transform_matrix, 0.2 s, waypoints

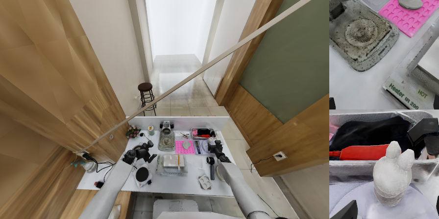R 576 -374 77, 91 -2 -42, -2 -100 1, 73. L 451 187 231, 44 -54 -71, -78 -63 0, 89. Base. Camera 160 58 978, 71 3 -70, 0 -100 -4
right matrix: 0.424 -0.019 0.905 0.576 0.002 -1.000 -0.022 -0.374 0.906 0.011 -0.424 0.077; gripper: 0.073
left matrix: 0.451 -0.775 0.442 0.451 -0.552 -0.632 -0.544 0.187 0.701 0.002 -0.713 0.231; gripper: 0.089
base: 0.000 0.000 0.000

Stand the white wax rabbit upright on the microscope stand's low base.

right matrix: 0.421 -0.018 0.907 0.591 0.001 -1.000 -0.021 -0.373 0.907 0.010 -0.421 0.072
left matrix: 0.452 -0.774 0.443 0.451 -0.553 -0.633 -0.543 0.187 0.700 0.000 -0.714 0.231; gripper: 0.090
